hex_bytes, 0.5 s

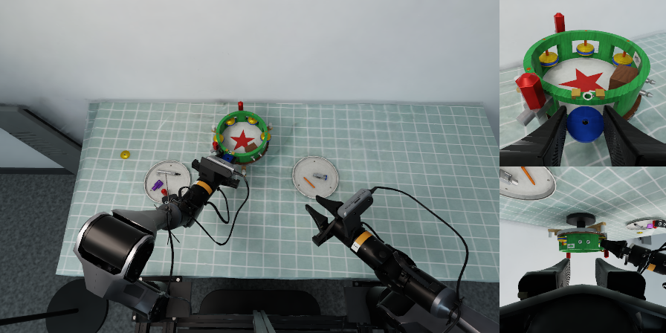R 165 682 183, -58 40 71, -77 -1 -63, 30. L -66 747 340, 42 38 82, 89 0 -45, 34. Camera 851, 0 92 39, 100 0 0

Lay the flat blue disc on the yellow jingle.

800800800800800800B168277FA86F800800800FF5
